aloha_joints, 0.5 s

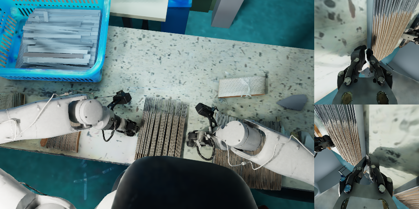R joints 23 -31 -35 -126 62 31 24, 291 -83 20, 1 57 -82, -3 -82 -57, 0. L joints 144 34 -126 -121 -60 12 -28, 299 125 20, -1 -57 -82, -2 -82 57, 0. Camera 179 21 860, 27 4 -96, 13 -99 0
[2.512, 0.600, -2.195, -2.120, -1.051, 0.211, -0.480, 0.00, 0.402, -0.543, -0.611, -2.191, 1.081, 0.533, 0.424, 0.00]

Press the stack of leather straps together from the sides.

[2.532, 0.618, -2.204, -2.121, -1.059, 0.212, -0.456, 0.00, 0.385, -0.568, -0.604, -2.183, 1.093, 0.533, 0.403, 0.00]
